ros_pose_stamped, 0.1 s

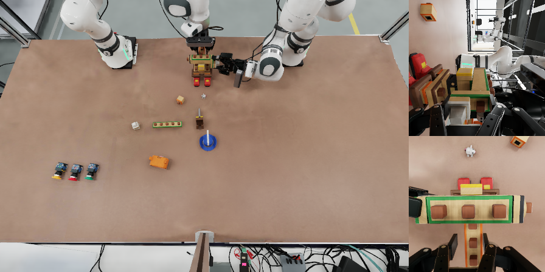R 70 -2 137, -1 3 -100, -2 -100 -3, 46. L 133 53 142, -25 -97 0, 1 -1 100, 63. Camera 826 28 928, -33 -2 -94, 0 100 -2
right_pose: {position: {x: 0.0697, y: -0.0020, z: 0.1365}, orientation: {x: -1.000, y: 0.008, z: 0.003, w: 0.017}}
right_gripper: {position: 0.0460}
left_pose: {position: {x: 0.1331, y: 0.0533, z: 0.1415}, orientation: {x: 0.704, y: -0.084, z: -0.091, w: 0.700}}
left_gripper: {position: 0.0634}

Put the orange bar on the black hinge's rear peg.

right_pose: {position: {x: 0.0786, y: -0.0146, z: 0.1977}, orientation: {x: -0.999, y: 0.023, z: 0.022, w: 0.020}}
right_gripper: {position: 0.0534}
left_pose: {position: {x: 0.1332, y: 0.0535, z: 0.1416}, orientation: {x: 0.704, y: -0.084, z: -0.092, w: 0.699}}
left_gripper: {position: 0.0231}
